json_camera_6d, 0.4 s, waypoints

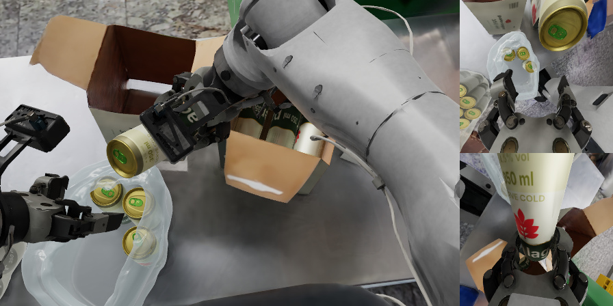R -78 -33 664, -59 45 67, -59 -81 2, 61. L -182 72 592, 45 2 89, 86 23 -45, 85. Camera 912, 0 -35 -94
{"right": {"position": [-0.078, -0.033, 0.664], "rotation": [-0.551, 0.388, -0.739, -0.591, -0.806, 0.018], "gripper": 0.061}, "left": {"position": [-0.182, 0.072, 0.592], "rotation": [0.216, -0.972, -0.091, 0.864, 0.234, -0.445], "gripper": 0.085}}

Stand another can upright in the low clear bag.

{"right": {"position": [-0.131, 0.023, 0.675], "rotation": [-0.455, 0.017, -0.890, -0.276, -0.953, 0.123], "gripper": 0.032}, "left": {"position": [-0.182, 0.072, 0.592], "rotation": [0.217, -0.972, -0.091, 0.864, 0.234, -0.445], "gripper": 0.086}}
